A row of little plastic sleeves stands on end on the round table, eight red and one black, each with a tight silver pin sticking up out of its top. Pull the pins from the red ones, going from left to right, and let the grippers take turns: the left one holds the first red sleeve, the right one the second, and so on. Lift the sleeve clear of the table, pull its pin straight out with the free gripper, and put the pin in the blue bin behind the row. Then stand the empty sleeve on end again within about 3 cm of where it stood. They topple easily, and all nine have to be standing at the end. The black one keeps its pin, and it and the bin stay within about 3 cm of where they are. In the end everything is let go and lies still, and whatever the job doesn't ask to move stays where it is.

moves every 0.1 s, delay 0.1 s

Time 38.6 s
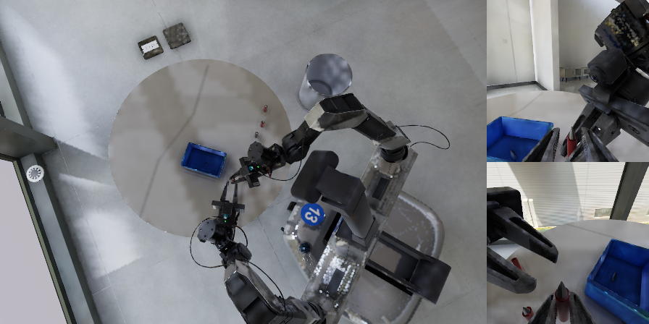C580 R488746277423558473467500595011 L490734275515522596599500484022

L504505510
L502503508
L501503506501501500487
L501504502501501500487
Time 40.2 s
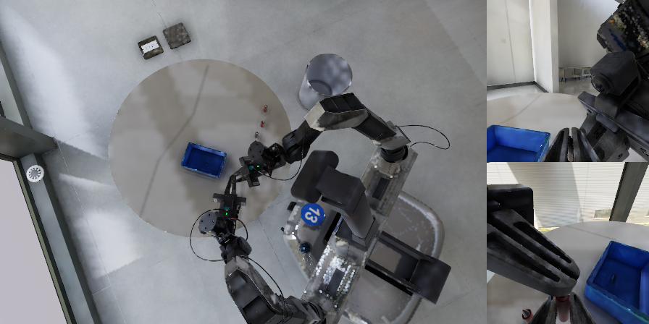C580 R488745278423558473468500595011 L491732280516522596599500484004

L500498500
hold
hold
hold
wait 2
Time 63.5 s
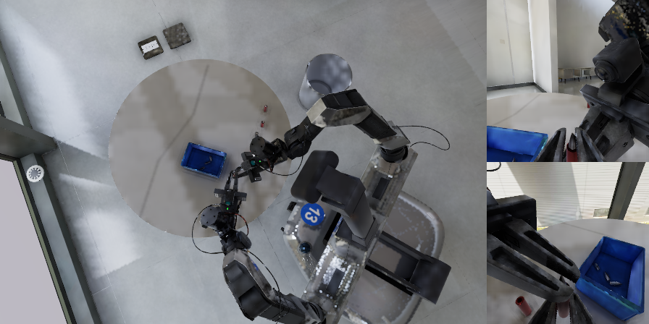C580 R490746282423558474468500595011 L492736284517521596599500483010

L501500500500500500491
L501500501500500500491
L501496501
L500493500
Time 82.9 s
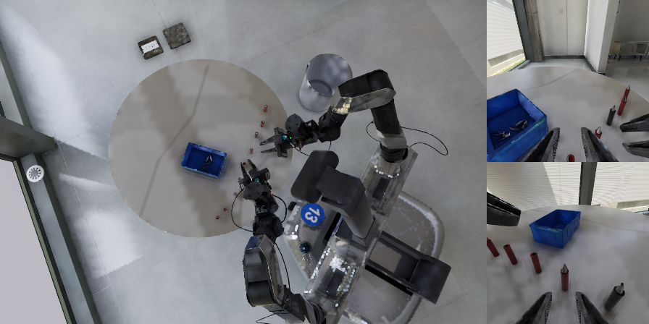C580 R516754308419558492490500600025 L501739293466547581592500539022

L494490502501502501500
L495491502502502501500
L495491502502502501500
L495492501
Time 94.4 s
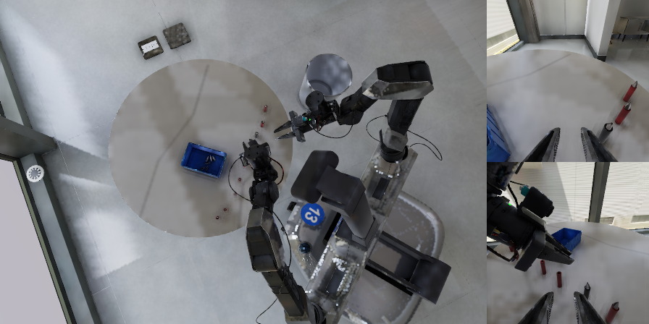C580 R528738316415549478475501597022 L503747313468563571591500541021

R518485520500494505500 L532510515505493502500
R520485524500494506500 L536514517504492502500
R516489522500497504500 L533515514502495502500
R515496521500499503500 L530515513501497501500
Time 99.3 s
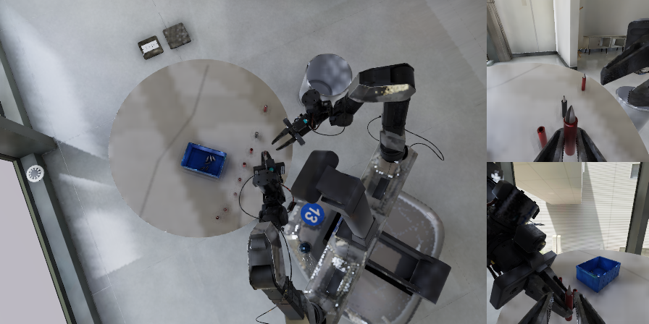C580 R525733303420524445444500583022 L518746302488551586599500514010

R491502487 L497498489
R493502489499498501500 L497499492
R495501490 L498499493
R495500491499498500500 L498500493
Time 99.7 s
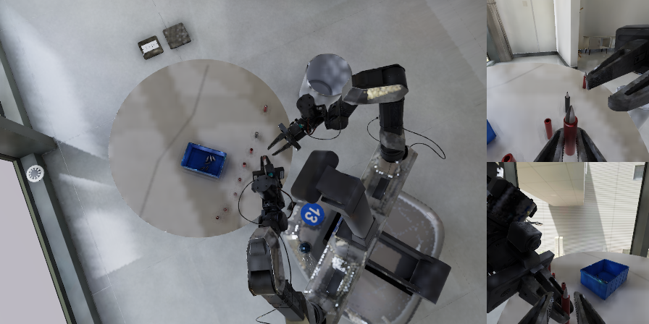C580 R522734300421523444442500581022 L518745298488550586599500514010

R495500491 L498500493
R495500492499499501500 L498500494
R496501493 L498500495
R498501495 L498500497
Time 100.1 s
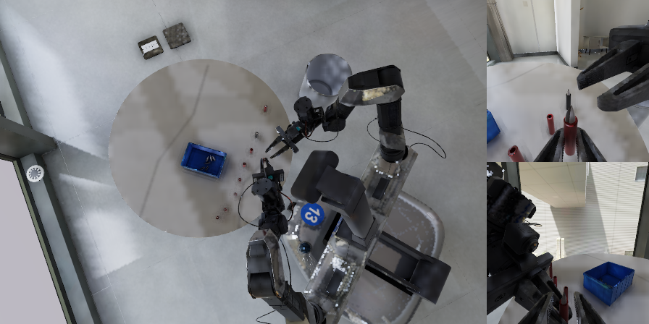C580 R520734297421521442441500580022 L517745296488550586599500514010

R499500497 L498500498
L499500498
hold
hold
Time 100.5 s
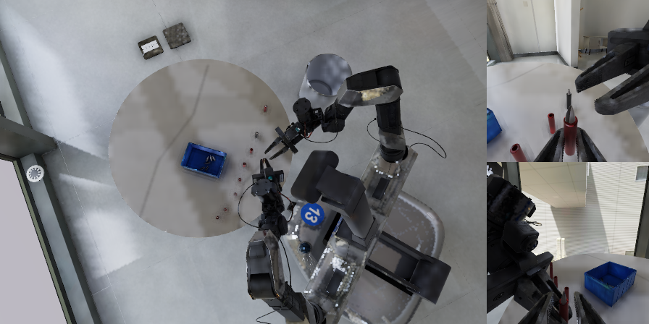C580 R519734296422521442440500580022 L517745295488550586599500514010

hold
hold
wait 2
R496501497
R493504494
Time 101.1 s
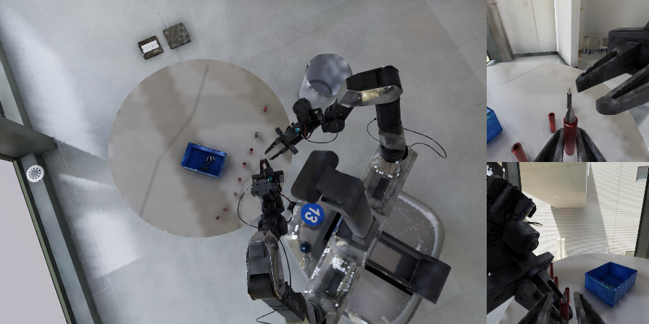C580 R519734296421521442440500580022 L517745295488550586599500514010

R492505492
R492505492
R493503494
R494503495
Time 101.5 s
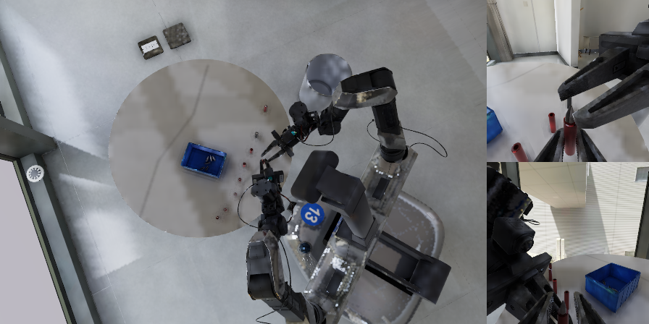C580 R516735294421521442441500580022 L517745295488550586599500514010

R497504497500499500487
R500506498500499500487
R501505499500499499493
R501503500
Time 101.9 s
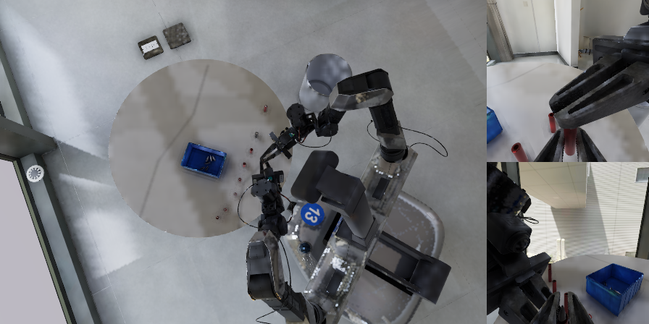C580 R514736293421520442440499580008 L517745295488550586599500514010

R501502500500500500492
R501502501500500500492
R501498501
R501494501
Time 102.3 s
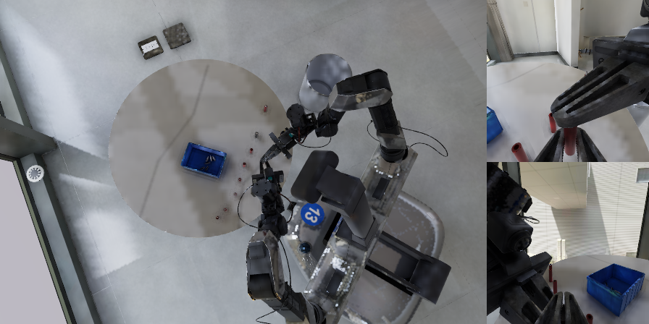C580 R514736292422520441440500580003 L517745295488550586599500514010

R500486501
R499478501
R499480500
R500485500 L498502500
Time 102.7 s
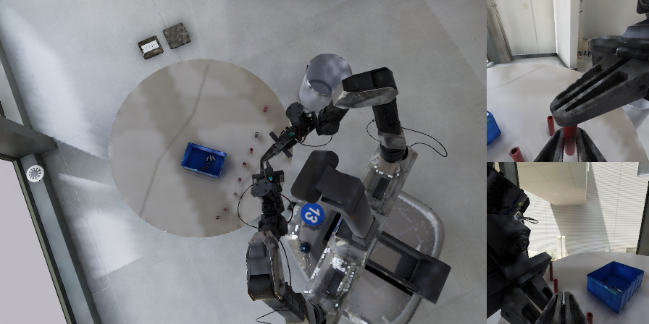C580 R515735293422524442440502580003 L517744296489549587599499513010

R501495500
hold
hold
hold
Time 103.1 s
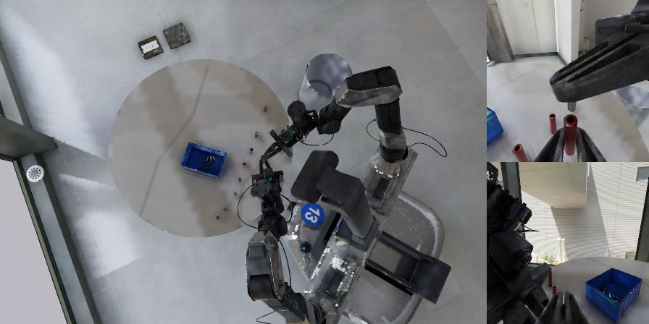C580 R514731293422521442440500580003 L517745295488550586599500514010

hold
R501493504
R502487508
R489484510
R476485511
R466493508501502500497
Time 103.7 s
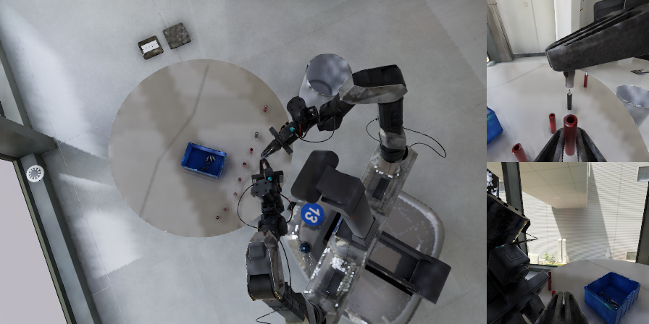C580 R514727294422521441439500580003 L517745295488550586599500514010

R462501505501503498497
R463506502501503498497
R464510500502506496497
R464513498503509494497
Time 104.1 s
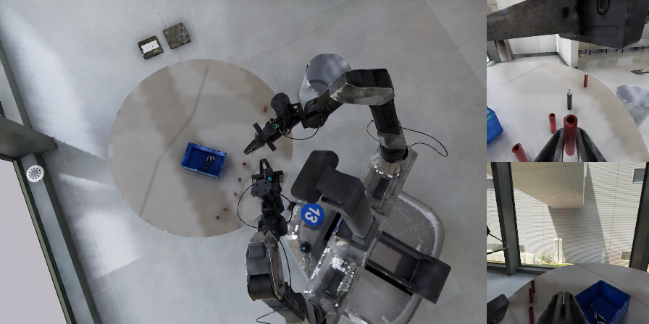C580 R499725297419522445444499583003 L517745295488550586599500514010

R466512496503509494497
R467514495503509494497
R466518495503511493497
R473517495502509494497
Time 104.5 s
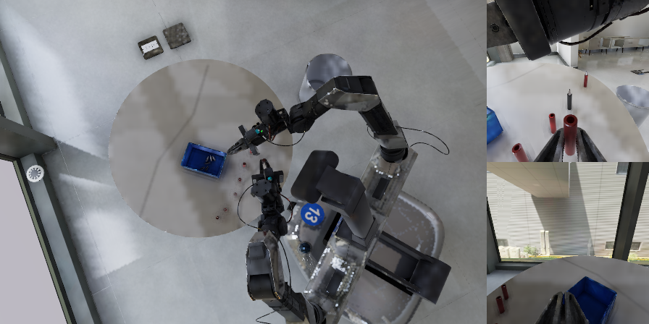C580 R487728298415530457455498589003 L517745295488550586599500514010

R474520493501508493497
R471524496502511492497
R476521495502509494497
R479527493501508493497
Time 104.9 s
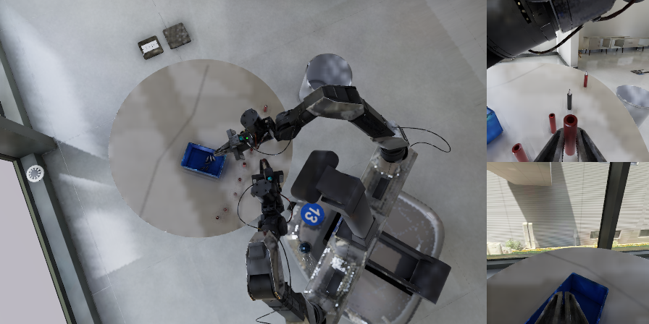C580 R474734298412539474471499596003 L517745295488550586599500514010

R477531495501510492497
R479529495501508493497
R484533493501507493497
R485536496501508494497
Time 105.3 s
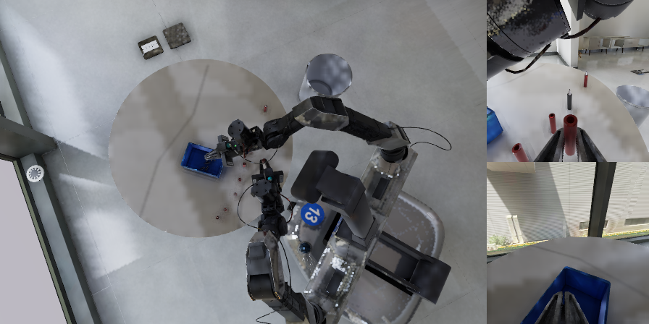C580 R466742298413546484482500598003 L517745295488550586599500514010

R490533495501506495497
R495530496500504495497
R498518497500502497497
R499509499
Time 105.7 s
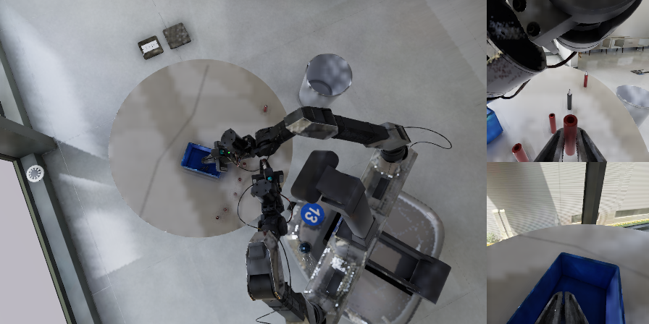C580 R462753296415552492491500600003 L517745295488550586599500514010

R500503500500501500514
R500501501500501500513
R508494503500500499509
R516487505
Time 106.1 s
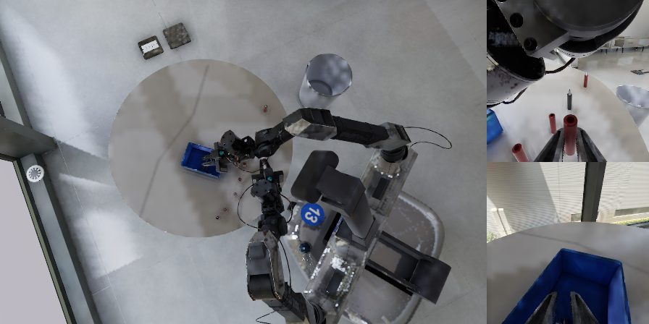C580 R463755296416553493491500600014 L517745295488550586599500514010

R523478510
R526472515
R525474517
R526476519
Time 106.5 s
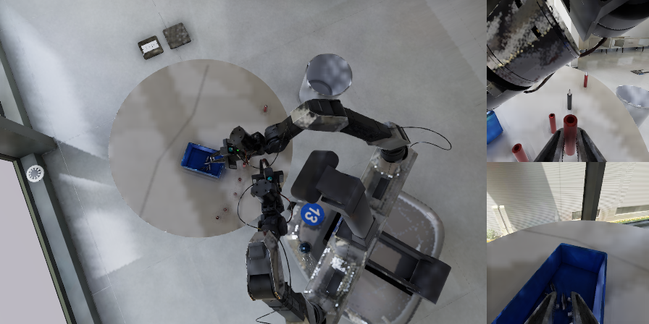C580 R470751298417555492491500600015 L517745295488550586599500514010

R528480522500501500500
R529482524
R529483526
R531486526
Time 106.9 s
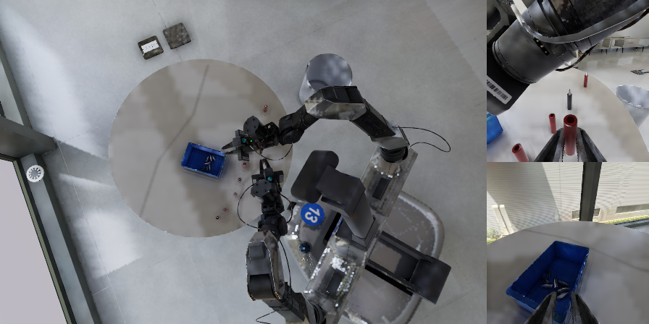C580 R483744305417555492491500600015 L517745295488550586599500514010

R531489526500501500500
R530491526 L501500506500498500491
R530492527501502500500 L502500512500497500491
R530495527 L504501515500497500491
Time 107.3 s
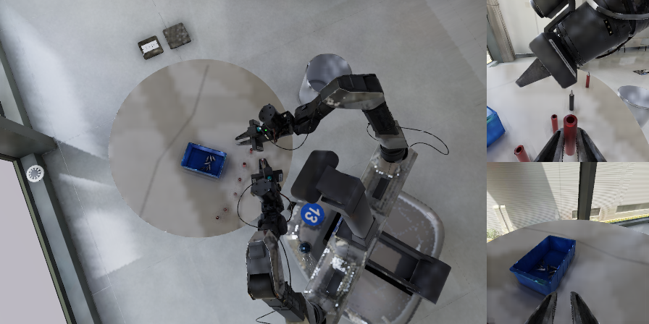C580 R493742311417556491490501600015 L516745296487550586599500515010

R530497527 L507502521499495499491
R530500529501501500500 L507502526499493499491
R530502529 L509502529500493500491
R528503530501502499500 L510505530500492500491
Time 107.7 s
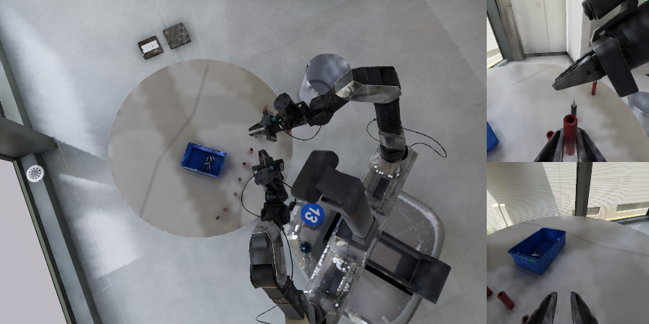C580 R506742321418557491490501600015 L516744305477550584597501526010

R527506531 L511507532500491499491
R526507531 L511508532499491499491
R526510531 L511511531499491500491
R525512532501501499500 L511513531499491500491
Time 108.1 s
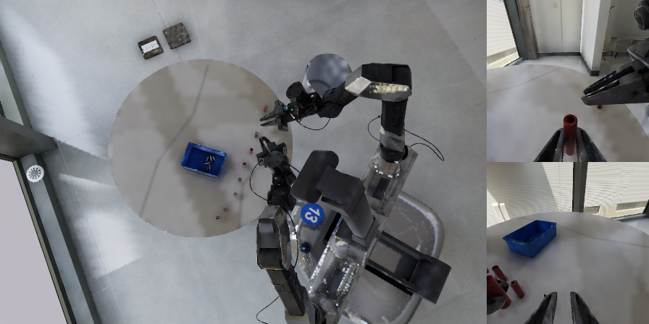C580 R517745331418557491490501600015 L517744316465550579592500540010

R523512532 L511516530499491499491
R521514534501503498500 L510522529499491500491
R520515534501503498500 L508528528499491500491
R516514528 L508528521498494500491
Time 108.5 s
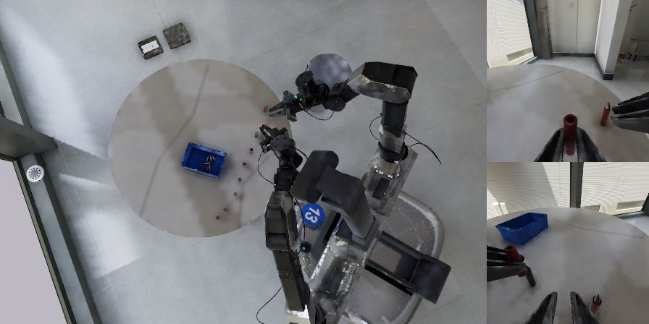C580 R525749341419558491490501599015 L517747327453549573584500554010

R513513523 L507530515498495500491
R510512520 L503531512498494499491
R507509514 L501527508499496500491
R504506507 L502524505
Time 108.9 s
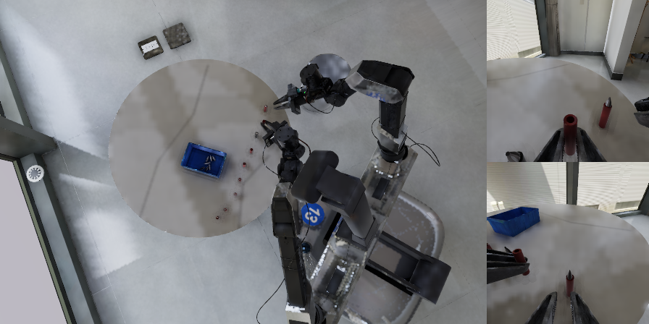C580 R529753349419558492491501600015 L518755334448550569579499561010

R502502502 L500520502
R501501502 L499514501
R501501502501500500511 L498507501
R501501502501500500511 L498503501
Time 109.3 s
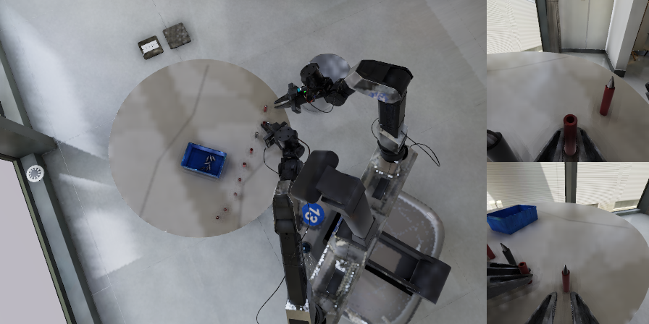C580 R530754350419559493492501600015 L519762334447551568579500561010

R501501501500500500506 L499502500500500500519
L500501500500500500519
L504495496500500500514
L507488491
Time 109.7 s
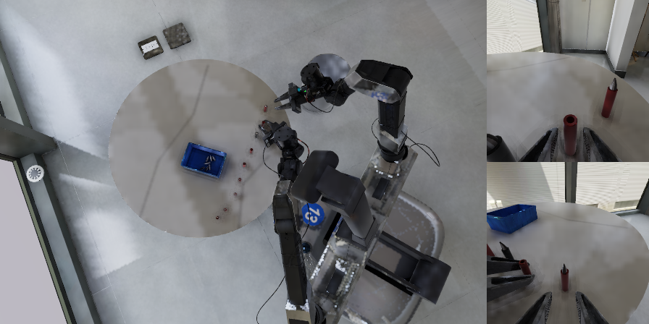C580 R530754350419559493492500600025 L519762335447550568579500562026

L508477487501505501500
L507462486504510502500
L497454487506513502494
L488451489508514502494
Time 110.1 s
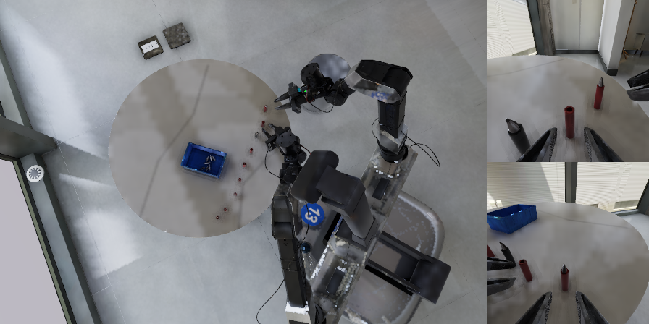C580 R530754350419559493492500600025 L522759330451550571583502556027

L485464492506508501500
L482471493505505501500
L485475495504508502500
L485478494503508502500
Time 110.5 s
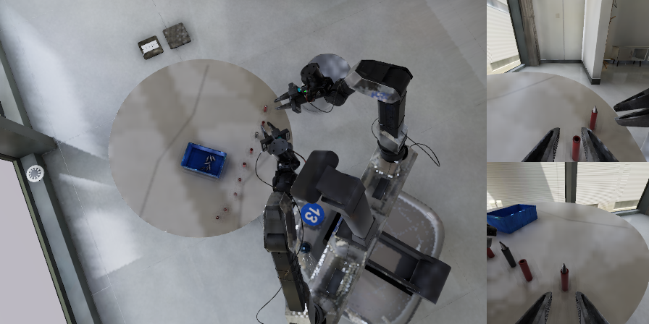C580 R530754350419559493492500600025 L519745328463543582591499541022

L486481495503505501500
L487484496502503501500
L491488496501503501500
L492490497501502500500
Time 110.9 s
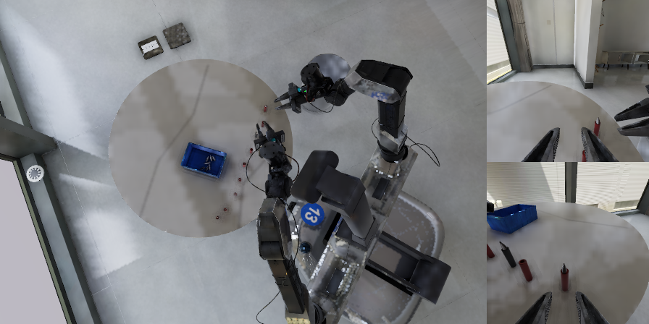C580 R530754350419559493492500600025 L515738327471539587595500532022

L494492497501502500500
L494492498501502501500
L494492498501502501500
L494493498501502500500
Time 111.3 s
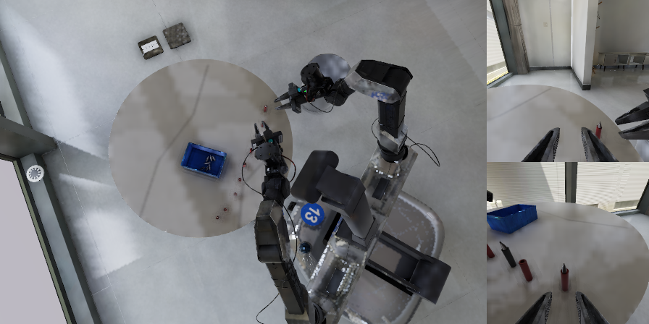C580 R530754350419559493492500600025 L514735326473538589596500529022

L495494498
L496496498
L498498499
hold
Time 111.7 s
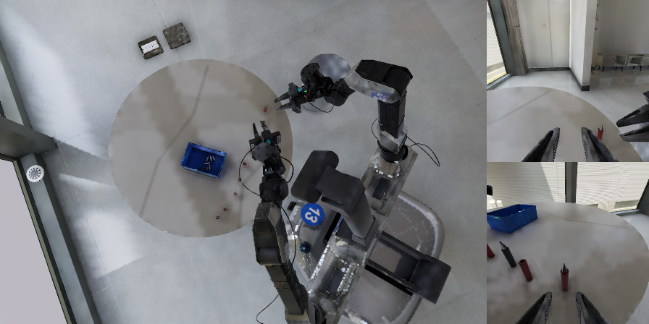C580 R530754350419559493492500600025 L512734326475537589596500528022

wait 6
R491507499 L500500501500502500500
R483514499 L501500501501503500500
R475522496 L500500502502504501500
R472527495 L500499504502506501500
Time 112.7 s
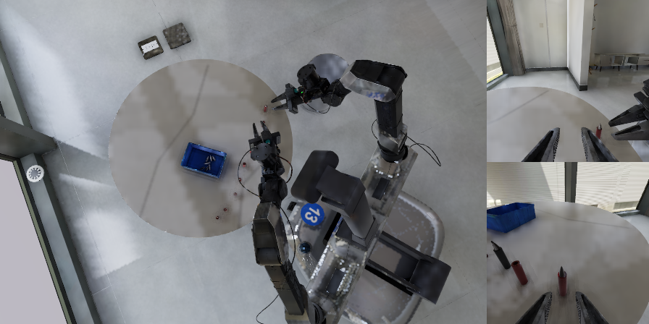C580 R526757351419558494492499600025 L513734326478537590597500524022

R480521494 L499500503502504500500
R491512495 L499501503502503500500
R497503498 L501500503502505501500
R498499499500500500475 L500500504502506501500
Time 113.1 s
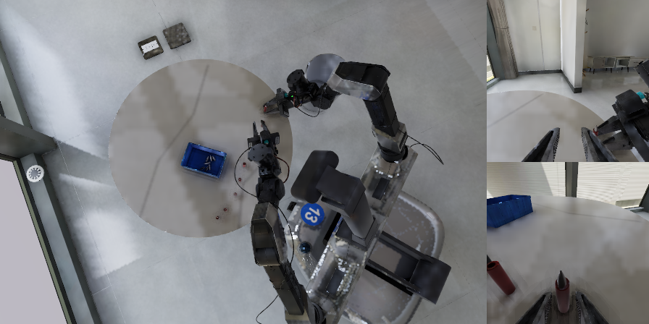C580 R521763350420559493491500600025 L513734327484534593598500517022

R499498499500500500475 L499500504502506500500
R499498499500500500488 L499501504502506500500
R499498499500500501490 L500502504502506500500
R499490499500499501490 L500502504502506500500
